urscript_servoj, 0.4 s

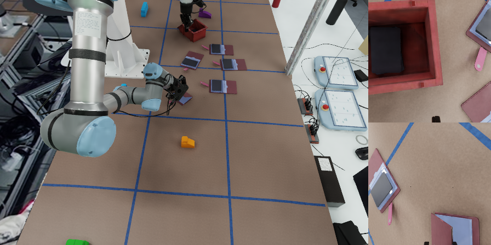R joints 21 -95 108 -30 87 120, 360 -280 69, 39 42 -82, -56 -60 -57, 31. L joints -30 -107 -115 -97 -111 -105, 359 218 109, 3 -11 -99, 53 -84 11, 0. Camera 407 -1153 1001, -2 59 -81, 100 6 1
servoj([0.3733, -1.6527, 1.8833, -0.5287, 1.5171, 2.0992]) # right
rq_move(165) # right
servoj([-0.5298, -1.8722, -2.0101, -1.6884, -1.9363, -1.8296]) # left
rq_move(255) # left

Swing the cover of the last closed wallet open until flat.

servoj([0.4015, -1.6011, 1.9034, -0.5973, 1.5424, 2.0908]) # right
rq_move(164) # right
servoj([-0.5559, -1.8330, -2.0313, -1.6454, -1.9517, -1.8398]) # left
